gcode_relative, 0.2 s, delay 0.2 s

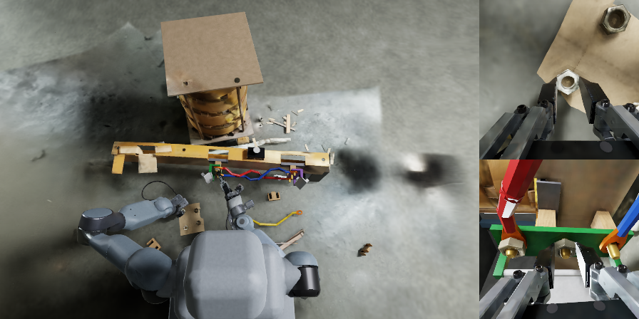R 463 65 284, 90 43 -7, -1 -15 -99, 25. L 317 299 20, 10 -13 -99, -78 -63 0, 24. Camera 57 -22 1546, 36 -2 -93, -2 -100 1

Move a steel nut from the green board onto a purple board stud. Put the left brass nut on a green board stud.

T1 G91 G1 X-8.2 Y0.9 Z-0.2 A0.0 B0.0 C0.0 S11.6
T2 G91 G1 X-0.7 Y-0.4 Z5.1 A0.0 B0.0 C0.0 S11.0
